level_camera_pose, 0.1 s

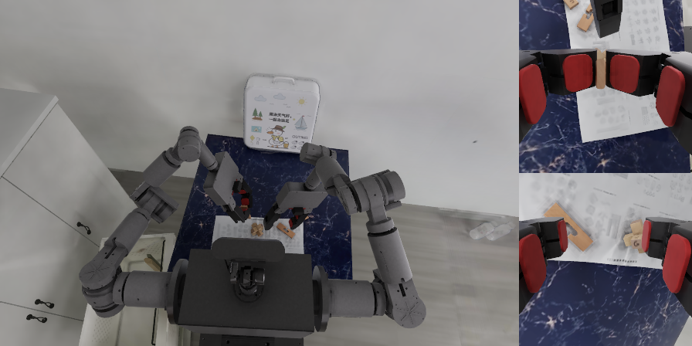R 99 1238 513, -32 94 -14, -93 -34 -15, 106. L -40 1146 531, 40 90 -19, -23 -10 -97, 2. Camera 1333, 1 84 54, 100 -1 0
R525810378468594486407466485106 L490786383540590481477490403002

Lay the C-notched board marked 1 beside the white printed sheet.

R528812378473594481405476519106 L489787382523597489482493402000
